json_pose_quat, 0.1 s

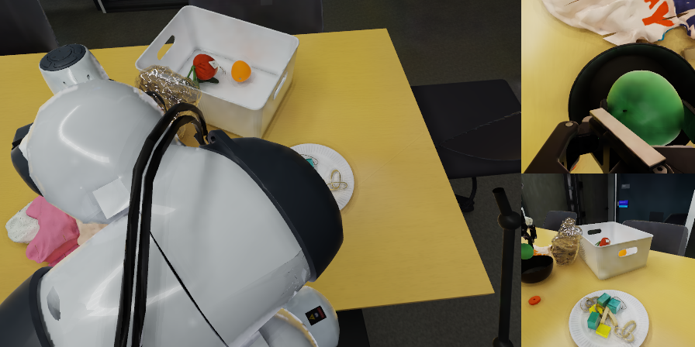R 430 205 121, -1 0 -100, 100 1 -1, 68. Camera -7 -8 820, 47 -9 -88, -19 -98 0
{"arm": {"position": [0.430, 0.205, 0.121], "rotation": [0.002, -0.704, -0.710, 0.004], "gripper": 0.068}}

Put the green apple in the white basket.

{"arm": {"position": [0.449, 0.166, 0.149], "rotation": [-0.006, -0.709, -0.705, 0.006], "gripper": 0.027}}
